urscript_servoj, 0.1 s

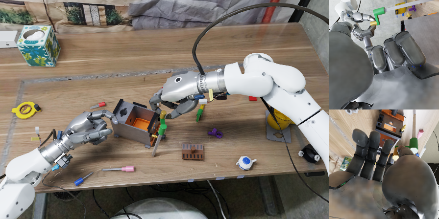R joints -30 -49 -28 -105 -20 41 47, 445 -35 200, -42 50 -76, 65 75 14, 12, tips -75 152 231, -75 175 228, -92 134 186, -105 129 162, -107 127 139. L joints 61 40 20 -86 -50 -20 -44, 410 109 204, -34 -93 16, 85 -38 -36, 29, tips -72 141 219, -70 182 219, -36 153 135, -15 154 131, 1 157 123. Camera 23 -17 876, 55 -3 -84, -5 -100 0
servoj([-0.5306, -0.8634, -0.4837, -1.8331, -0.3543, 0.7128, 0.8189]) # right
rq_move(221) # right
set_thumb([-0.075, 0.152, 0.231]) # right
set_index([-0.075, 0.175, 0.228]) # right
set_middle([-0.092, 0.134, 0.186]) # right
set_ring([-0.105, 0.129, 0.162]) # right
set_little([-0.107, 0.127, 0.139]) # right
servoj([1.0655, 0.6901, 0.3433, -1.4941, -0.8769, -0.3500, -0.7602]) # left
rq_move(176) # left
set_thumb([-0.072, 0.141, 0.219]) # left
set_index([-0.070, 0.182, 0.219]) # left
set_middle([-0.036, 0.153, 0.135]) # left
set_ring([-0.015, 0.154, 0.131]) # left
set_little([0.001, 0.157, 0.123]) # left

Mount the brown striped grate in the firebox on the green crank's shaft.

servoj([-0.3618, -0.8104, -0.5738, -1.7865, -0.3499, 0.7532, 0.9667]) # right
rq_move(255) # right
servoj([1.0230, 0.6759, 0.3497, -1.4378, -1.0063, -0.2399, -0.8455]) # left
rq_move(168) # left
set_index([-0.070, 0.181, 0.219]) # left
